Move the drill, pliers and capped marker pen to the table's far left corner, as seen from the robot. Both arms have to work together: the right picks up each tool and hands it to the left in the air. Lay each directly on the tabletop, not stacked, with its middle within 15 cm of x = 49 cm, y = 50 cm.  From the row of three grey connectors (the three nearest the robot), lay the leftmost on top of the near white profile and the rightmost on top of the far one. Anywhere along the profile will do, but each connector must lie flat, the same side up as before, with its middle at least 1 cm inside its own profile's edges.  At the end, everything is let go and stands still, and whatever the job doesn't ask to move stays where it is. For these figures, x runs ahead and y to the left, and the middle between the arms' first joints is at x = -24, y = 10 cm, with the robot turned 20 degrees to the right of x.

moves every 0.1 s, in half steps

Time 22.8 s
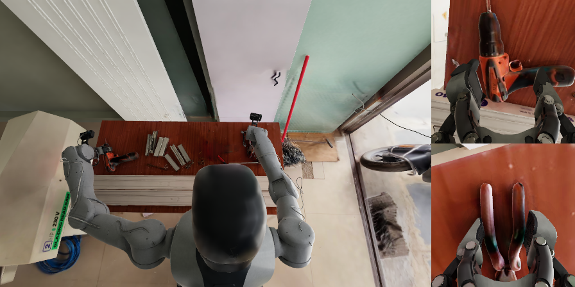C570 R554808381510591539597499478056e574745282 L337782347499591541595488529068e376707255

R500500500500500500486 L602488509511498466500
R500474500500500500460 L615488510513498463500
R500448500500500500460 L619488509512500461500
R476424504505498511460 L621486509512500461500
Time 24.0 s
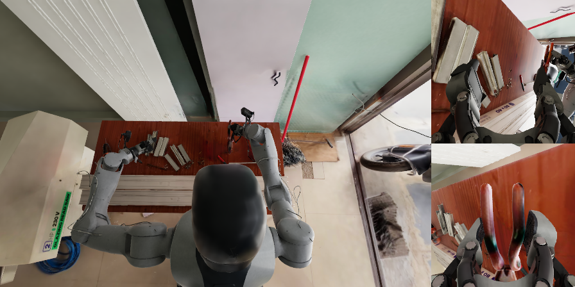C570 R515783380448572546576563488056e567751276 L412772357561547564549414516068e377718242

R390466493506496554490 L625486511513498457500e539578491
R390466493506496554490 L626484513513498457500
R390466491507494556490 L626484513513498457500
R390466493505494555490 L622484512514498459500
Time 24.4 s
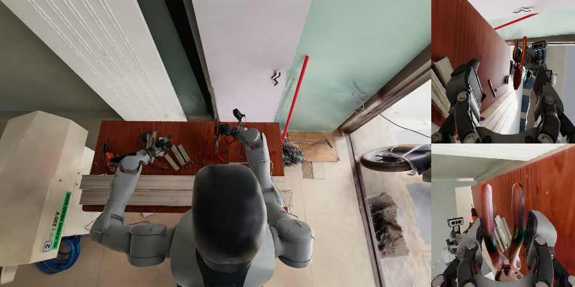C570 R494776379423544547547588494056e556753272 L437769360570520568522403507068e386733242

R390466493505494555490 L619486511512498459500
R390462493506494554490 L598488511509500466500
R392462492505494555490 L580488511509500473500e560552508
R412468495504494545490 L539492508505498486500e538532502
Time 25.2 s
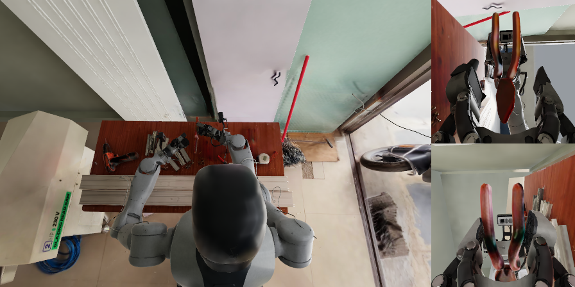C570 R467767378410501543501600500056e542748275 L456766362572499569500400499068e398744243

R499492502
R498494501
R498494501
R500494500
R500494500
R500492500
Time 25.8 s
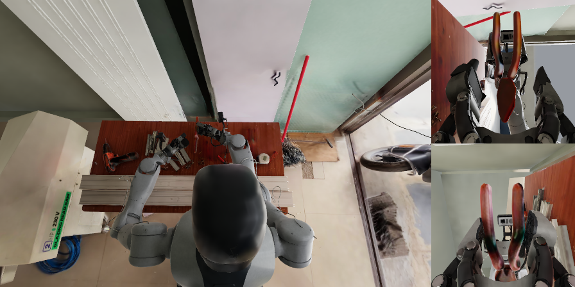C570 R467767378410501543501600500056e542748276 L456766362572499569500400500068e398744243

R500494500
R498494501
R498496501
R498496501
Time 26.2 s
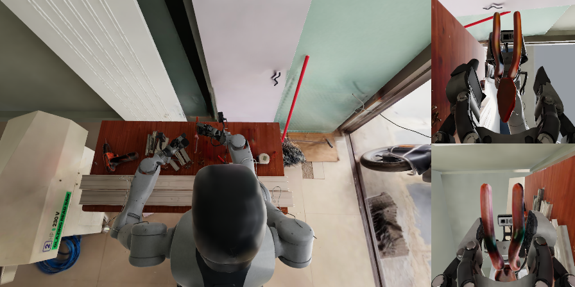C570 R467767378410501543501600500056e542748276 L456766362572499569500400500068e398744243

R500494500
R500492500
R500492500
R498496501
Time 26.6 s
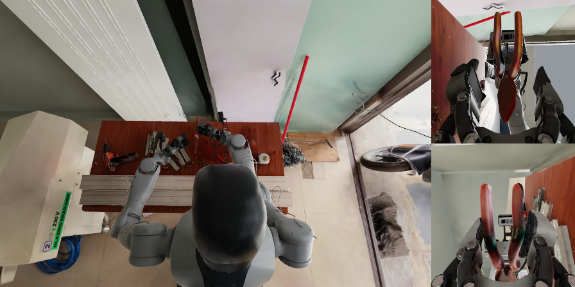C570 R467767378410501543501600500056e542748276 L456766362572499570500400500068e398744243

hold
R500496500
R500492500
R500492500
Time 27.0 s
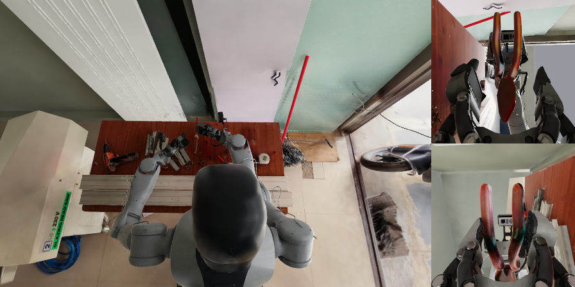C570 R467767378410501543501600500056e542747276 L456766362572499570500400500068e398744243

R500494500
R498496501
R498496501
R500494500
R500492500
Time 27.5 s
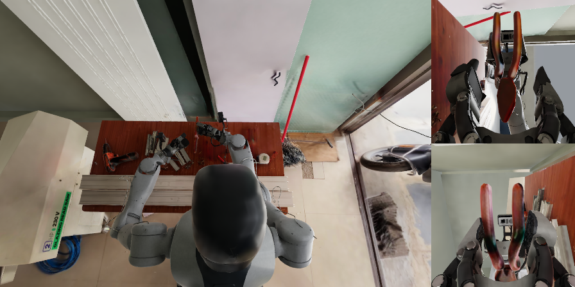C570 R467767378410501543501600500056e542747276 L456766362572499570500400500068e398744243

R500494500
hold
hold
R498496499 L522500506
R498496499 L542500511
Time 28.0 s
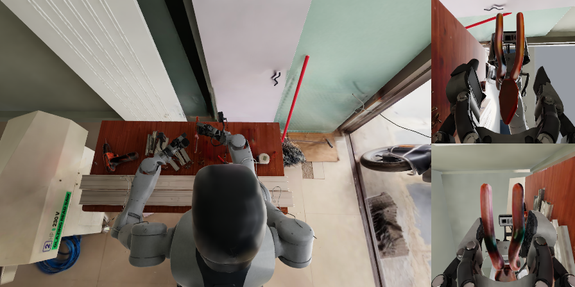C570 R467767378410501543501600501056e542748276 L458767363571500570500400500068e399745244

L559496513501500498500
L558494515
L551494513
L543494513
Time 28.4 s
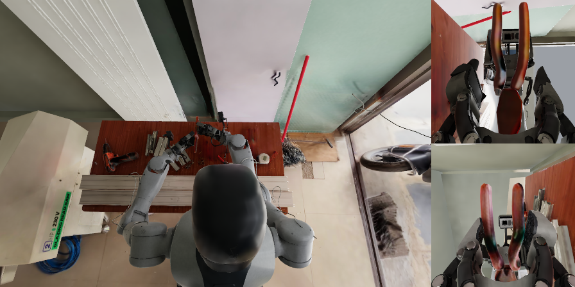C570 R467767378410501543501600501056e542748276 L467767365571499570499400500068e404747246

L523496508502502499460
L511496503502502499460
L502498501500500500460
L502498501500500500460
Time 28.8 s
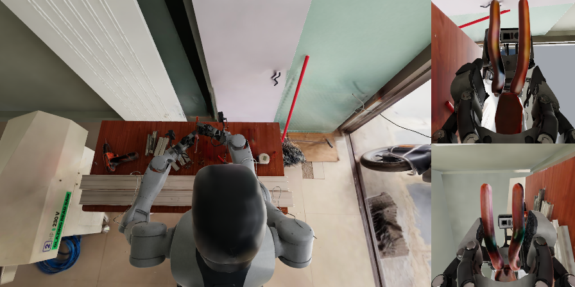C570 R467767378410500543501600501056e542748276 L469766366571499570499400499058e405748247

L502498501500500500460
hold
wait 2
R500500500500500500517
R500500500500500500517
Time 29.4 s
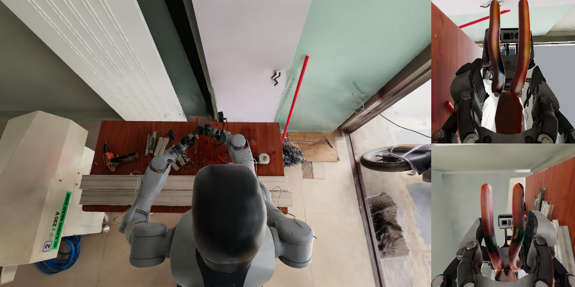C570 R467766378410500543501600501063e542748276 L469767366571499570499400500058e405748247

R500500500500500500515
R500504500 L502496501
R502504499 L502496501
R502504499 L502494501
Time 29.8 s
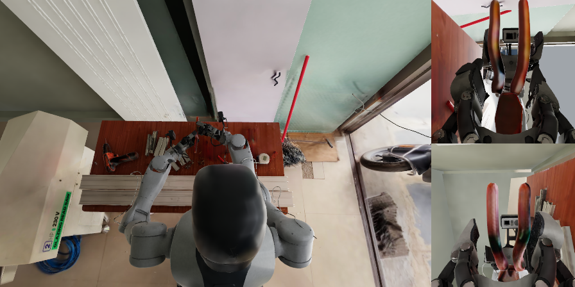C570 R467766378410500543500600501072e542748275 L469767366571499570499400500058e405748247

R500504500 L502494501
R500506500 L502496501
R500506500 L501496502
R529506492 L468494503501500502490
R557506482499500496500 L435492503
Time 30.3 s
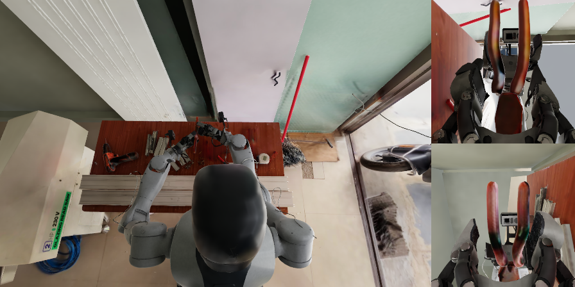C570 R469765376409500542501600501072e544749274 L467767366572500569499400500058e403746247

R575522469506494478460 L383488511496490522490
R575538457514486459460 L360482511490486538490
R557542458518482452470 L350476514488484549490
R541540460519482449489 L354484513488484553490e438438484
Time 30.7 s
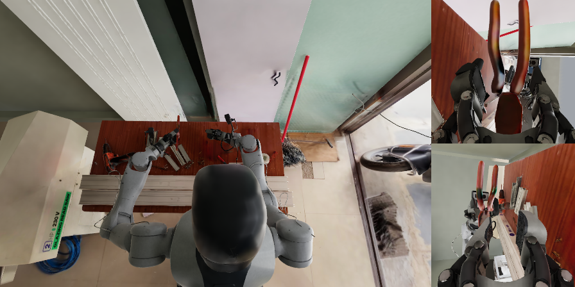C570 R481771368408521534526596513032e553754269 L439766368561525575526404511058e390736244

R533540460519482449500 L356498512488484555490e449444489
R533538460518482452500 L354506513488484553490
R533540460517480450500 L354518513486482554490
R531538462517480450500 L353520515486482554490
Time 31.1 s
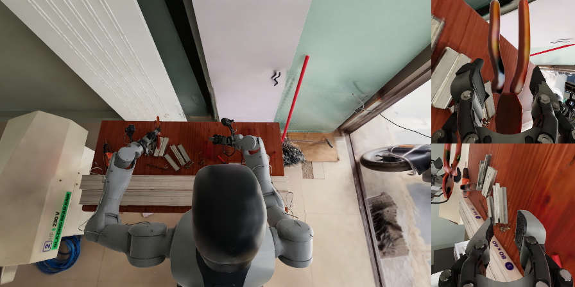C570 R487779360416548526554578530030e561756268 L409770370536553576558423526058e381726244

R531536462518482452500 L357526514486484554490
R533536462520482451500 L357528516486484554490
R533538460519480449500e551494503 L359534516485484552490e502492531
R531538461517480450500e552492509 L359538516485482552490e510502537
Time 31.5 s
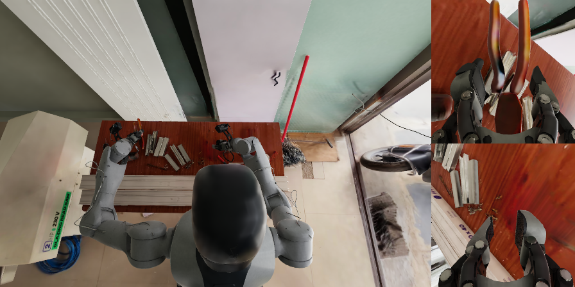C570 R492786352434571523572551548030e569756268 L379778372503570571579455542058e380721249

R534536464519480449500 L365546516486482549490
R534534464520480451500 L371552514486484549490
R531534462518482452500 L373560514488484547490
R531532462518482452500 L379566514487486543490
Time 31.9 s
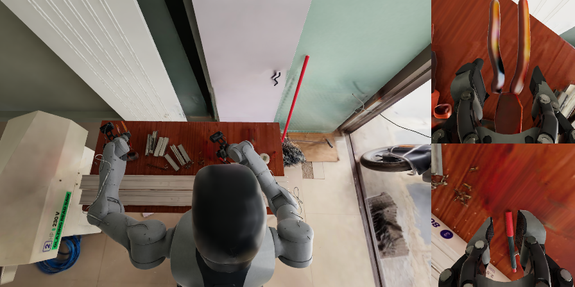C570 R499793345459587527576517563030e575754269 L353791374470572562583488554058e385723259

R525526468514484461500e532482518 L418564512491490529490
R518520476511488470500e531480523 L455554508496492516490
R517512493508494483500 L481548505498496507490
R508504500503498495500 L490544503
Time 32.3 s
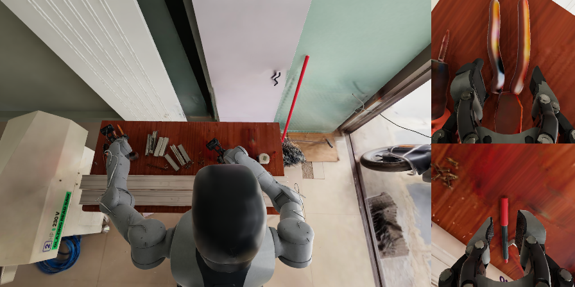C570 R502796340472591530572500569030e579751272 L344803375460571558582499557058e392727268

R507502504 L497522503
R505502503e508492508 L499504502
R505502503e508492508 L497492505
R505502505 L497494503
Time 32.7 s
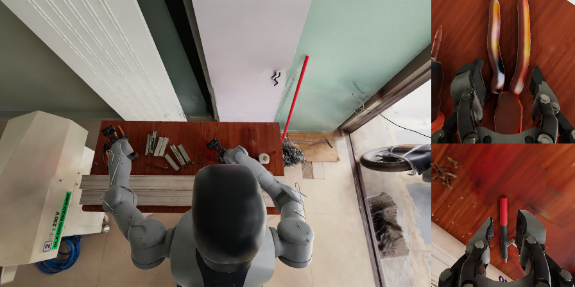C570 R502796341472591530572500569030e580750273 L344805375460571558582499558058e394727270

R503502503 L497494503
R503502503 L497494503
R503502503 L497494503
R503502503 L497494503
L497496503
L496496501
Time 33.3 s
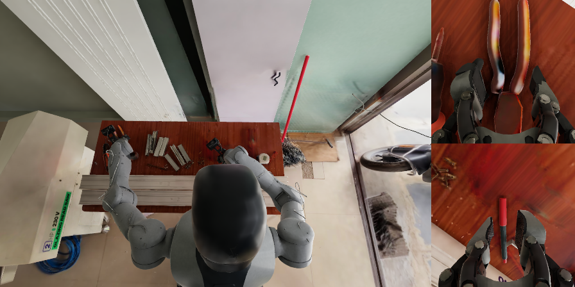C570 R502796341472591530572500569030e580750273 L344804375459570558582499558058e394727270

hold
hold
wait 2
R499518498 L499500498500500500514
R498536494500498500500 L500500500500500500509
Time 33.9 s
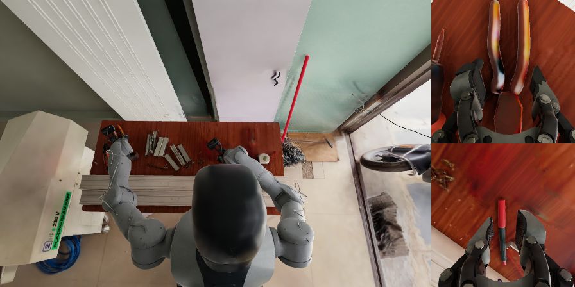C570 R502798341472591531573500569030e580751272 L344804376459570559582499558062e394727270

R499546490 L499502498500500500507
R500542492 L499504496
R499538496e505496503 L501476496
R499536496e505496505 L501446496
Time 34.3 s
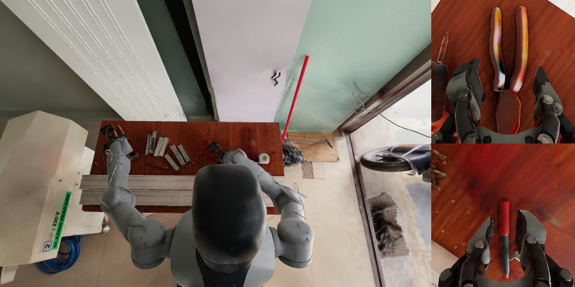C570 R502806340471591530572500569030e581751271 L344800376459570559582499558066e392726269

R504520499 L499430498
R502506499 L501432498
L501462498
L501492496
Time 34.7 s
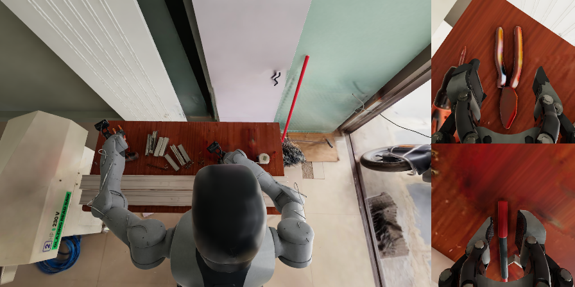C570 R502807340472591530572500569030e581751271 L343788376459569559582499557066e387722265

L502508493
L502508493
L500508494
L501510496
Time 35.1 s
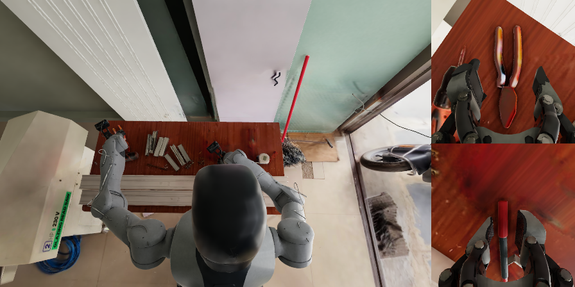C570 R502807340472591530572500569030e581751271 L344788376459569559582499557066e387722264

L501510496
L503508495
L505506496
L503508497
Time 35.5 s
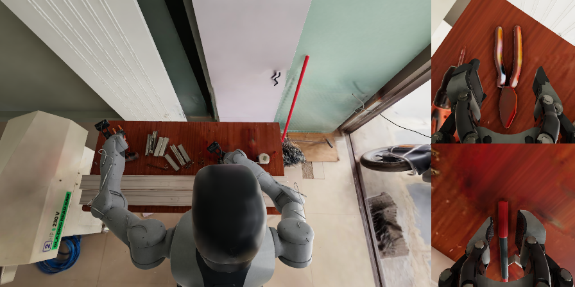C570 R502807340472591530572500569030e581751271 L344788376459569559582499557066e387722264

L501510496
L501508496
L503508497
L503508497
L503506497
L503506497
L505508496
L503508497
L503508497
L503508495
L503508497
L503508497
